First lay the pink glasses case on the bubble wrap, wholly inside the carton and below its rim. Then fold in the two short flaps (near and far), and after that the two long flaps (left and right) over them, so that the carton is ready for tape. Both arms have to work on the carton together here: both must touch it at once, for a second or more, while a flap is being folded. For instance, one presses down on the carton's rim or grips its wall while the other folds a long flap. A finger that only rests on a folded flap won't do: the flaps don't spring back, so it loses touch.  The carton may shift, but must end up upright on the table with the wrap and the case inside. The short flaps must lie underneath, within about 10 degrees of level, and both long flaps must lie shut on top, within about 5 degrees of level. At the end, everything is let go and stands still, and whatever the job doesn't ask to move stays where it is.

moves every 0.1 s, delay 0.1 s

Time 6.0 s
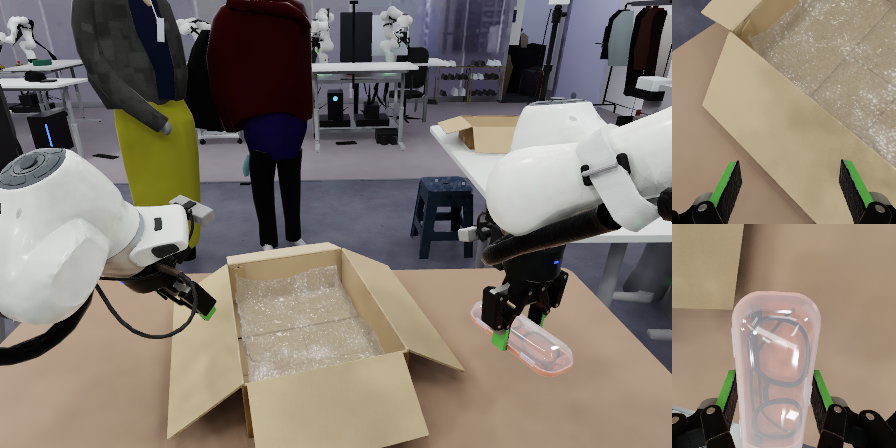C523 R568607390499600500589500546062e598504280 L442601407520584550585511449085e392505276

R469490513500488500490 L496492520500509497500
R469491512499487499490 L497494521500509497460
R469492513499487499490 L498497520500509497460
R469492515499488500490 L497501520500509497460
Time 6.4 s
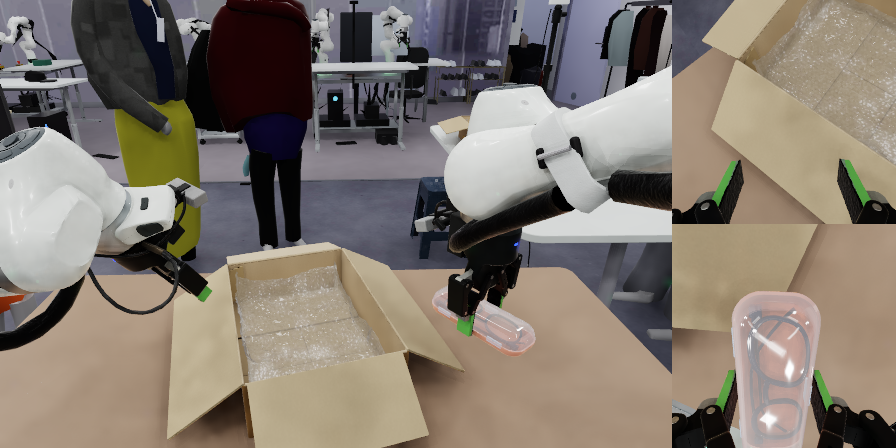C523 R554603395499600500578500562062e595505287 L440598414529583548579508439077e389505282

R470493514500488500490 L498501520500509497460
R470495513500488500490 L498500520500509497460
R468496513500488499490 L497500521500509497460
R468498514499487499490 L497500521501509497460
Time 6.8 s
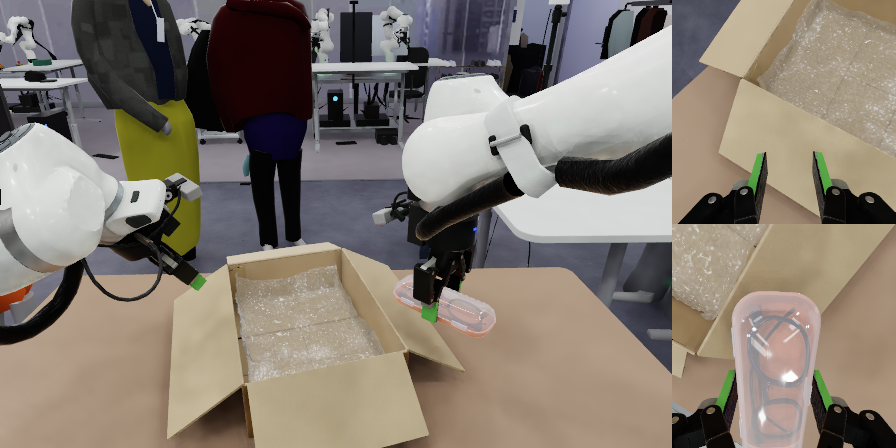C523 R541601401499600500565500576062e591506296 L438598422537582544571505430037e389506290

R469499515499487499490 L498500521501510497468
R469499515500488500490 L498501520500509497478
R469499514500488499490 L497500521500509497488
R468498514500488499490 L497500522501509497500
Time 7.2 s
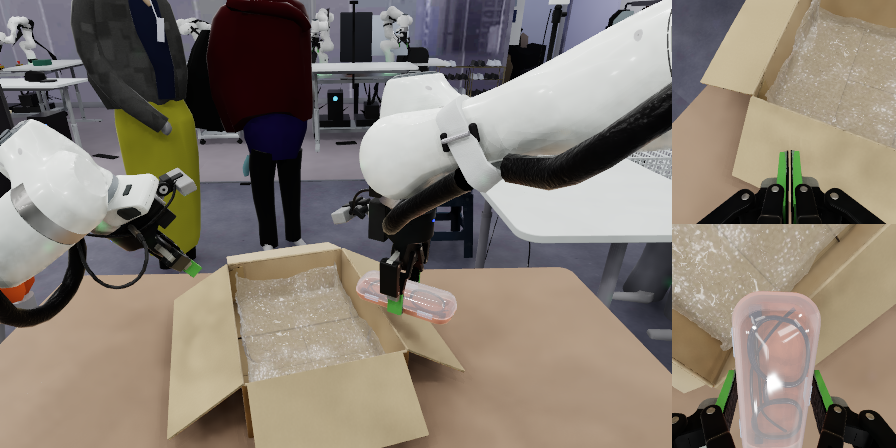C523 R527601406499600500550501587062e586509305 L437598430546580539561503421001e393506298

R468500515500488499490 L497500521501509496500
R469499516500487500490 L497500521500509497500
R469499514500487499490 L497499521500509497500
R468498515500488499490 L497499521500509497500
